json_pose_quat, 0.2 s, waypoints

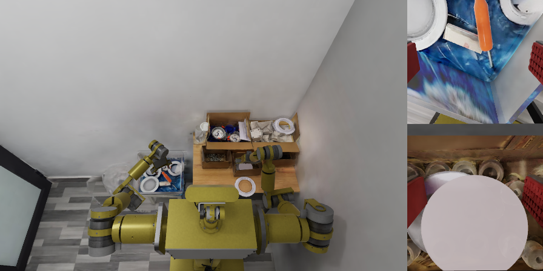R 453 -235 35, 35 1 -93, -2 -100 -2, 73. L 496 310 -175, 0 0 -100, 51 -86 0, 83. Camera -183 30 1258, 56 -1 -83, 0 -100 0
{"right": {"position": [0.453, -0.235, 0.035], "rotation": [0.009, -0.983, 0.011, -0.180], "gripper": 0.073}, "left": {"position": [0.496, 0.310, -0.175], "rotation": [0.002, 0.965, 0.264, 0.001], "gripper": 0.083}}

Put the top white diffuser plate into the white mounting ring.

{"right": {"position": [0.453, -0.235, 0.051], "rotation": [0.010, -0.979, 0.011, -0.202], "gripper": 0.067}, "left": {"position": [0.492, 0.310, -0.178], "rotation": [0.001, 0.965, 0.263, -0.001]}}
